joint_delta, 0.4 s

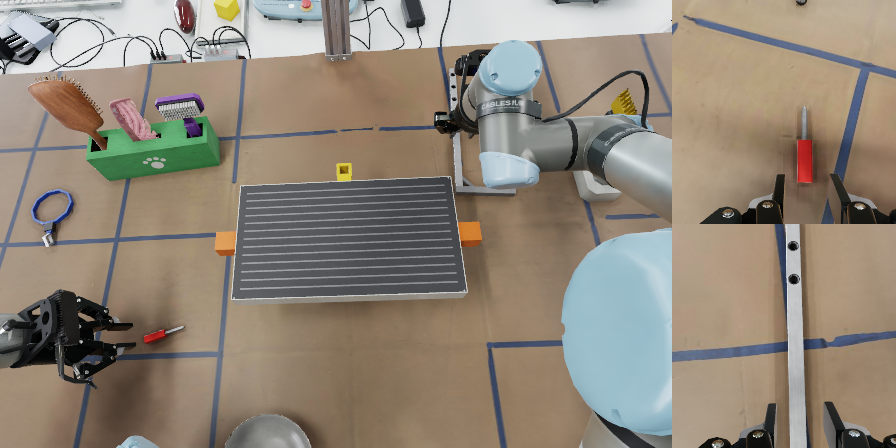R joints 90 -55 95 -150 -92 5, 733 -245 61, 33 -3 -94, -9 -100 0, 36. L joints -41 -82 -145 -59 65 125, 340 393 61, 16 -47 -87, -95 -32 0, 33. Camera 203 -18 813, 41 4 -91, -2 -100 -6

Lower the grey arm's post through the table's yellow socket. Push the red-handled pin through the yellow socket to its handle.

R499554480461498502500 L459412469629494478501
